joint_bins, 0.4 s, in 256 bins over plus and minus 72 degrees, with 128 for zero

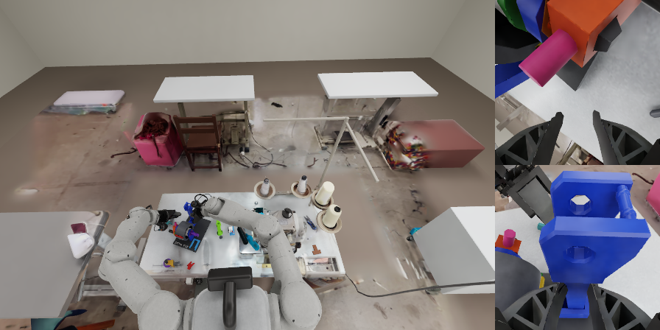R joints -12 -97 -16 -47 81 24 12, 531 267 127, 28 68 -68, 92 -38 0, 20. L joints 5 -38 42 -49 51 -36 34, 548 357 79, 44 -52 -73, -5 80 -60, 33. Camera -71 -56 1216, 66 -2 -75, -5 -100 -2

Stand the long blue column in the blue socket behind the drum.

128 129 128 125 129 128 126 21 128 128 128 128 128 128 128 104
